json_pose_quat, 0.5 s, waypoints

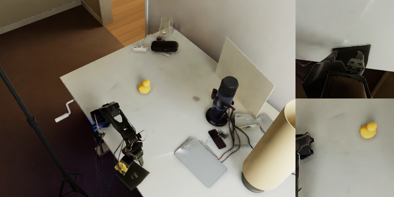R 4 -284 33, -1 -10 -99, 30 -95 9, 40. Camera -221 -714 1097, 33 51 -79, 84 -54 1
{"arm": {"position": [0.004, -0.284, 0.033], "rotation": [0.049, 0.988, 0.149, -0.012], "gripper": 0.040}}

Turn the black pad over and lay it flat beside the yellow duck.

{"arm": {"position": [-0.049, -0.269, 0.042], "rotation": [0.205, 0.976, -0.067, -0.024]}}
